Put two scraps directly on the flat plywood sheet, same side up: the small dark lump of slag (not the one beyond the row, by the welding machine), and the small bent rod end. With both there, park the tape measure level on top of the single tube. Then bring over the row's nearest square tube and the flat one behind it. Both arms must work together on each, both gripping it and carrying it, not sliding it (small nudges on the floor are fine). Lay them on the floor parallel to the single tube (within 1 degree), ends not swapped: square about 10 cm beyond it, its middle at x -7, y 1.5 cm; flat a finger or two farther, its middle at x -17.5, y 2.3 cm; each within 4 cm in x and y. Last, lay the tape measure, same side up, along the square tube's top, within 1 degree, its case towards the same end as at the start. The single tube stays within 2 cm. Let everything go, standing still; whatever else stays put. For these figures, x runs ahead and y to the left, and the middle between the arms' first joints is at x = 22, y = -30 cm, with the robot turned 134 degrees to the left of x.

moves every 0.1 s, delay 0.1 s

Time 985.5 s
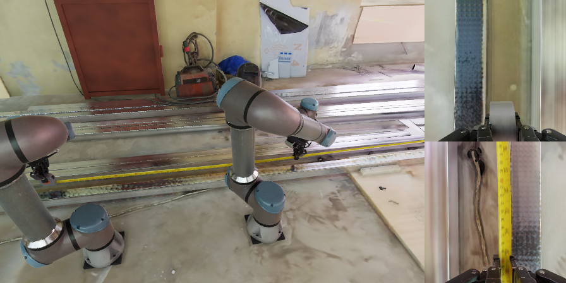C539 R604729502500600500514500401013 L308726463500600500485500599028

R480501515 L480500516
R480501515 L480500516
R480501515 L479499516
R481501515 L480499515
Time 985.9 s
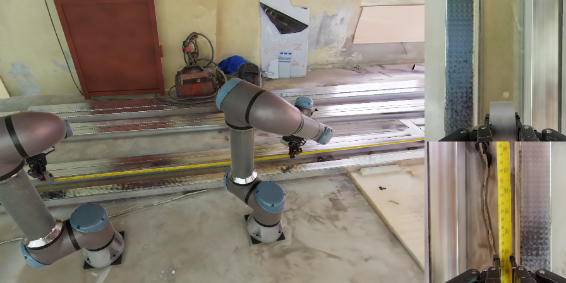C539 R600729505500600500514500401013 L303726466500600500485500599028

R481501515 L480499515
R481501515 L481500515
R481501515 L480500515
R480500515 L480500515
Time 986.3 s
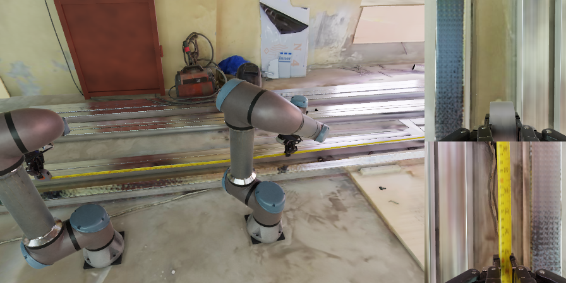C539 R594729509500600499514499401013 L298726470500600500485500599028

R480500516 L480500515
R481500515 L481499515
R481501515 L481499515
R481501515 L481499515
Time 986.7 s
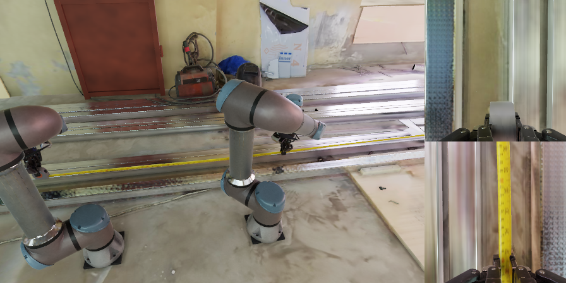C539 R590729513500600499514500401013 L294726474500600500485500599028

R480501515 L480500515
R480501516 L480500515
R480501516 L480500515
R482501514 L482500513
